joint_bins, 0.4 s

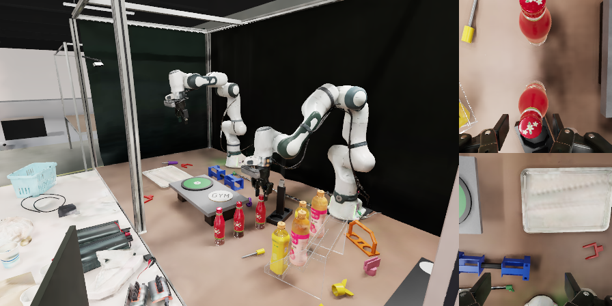R joints 8 -1 1 -93 -1 83 6, 502 -445 448, -15 -4 -99, 4 -100 3, 87. L joints -9 -1 -14 -136 1 135 -22, 466 349 178, 0 0 -100, 0 -100 0, 57. Camera 1284 1222 755, -56 -78 -28, -82 58 0

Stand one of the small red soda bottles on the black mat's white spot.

128 128 128 128 128 128 128 254 128 128 128 127 128 130 128 50
